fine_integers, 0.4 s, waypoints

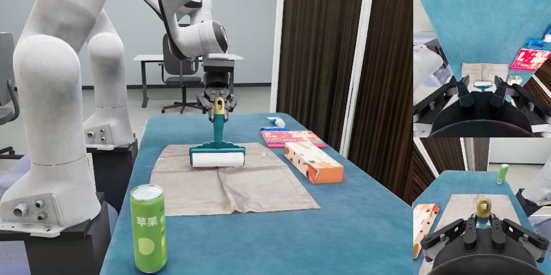R 366 22 162, -1 -79 -61, -100 -2 4, 29. L 334 363 262, 2 -44 -90, 100 5 0, 63. Camera 285 -919 408, 5 95 -31, 100 -5 0
36579,2197,16198,16989,-16361,7923,2915,33408,36330,26204,19090,20084,-4464,6336

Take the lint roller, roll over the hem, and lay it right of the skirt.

37093,2483,14723,16766,-16366,8581,44,33585,36285,26126,19173,20109,-4487,6359
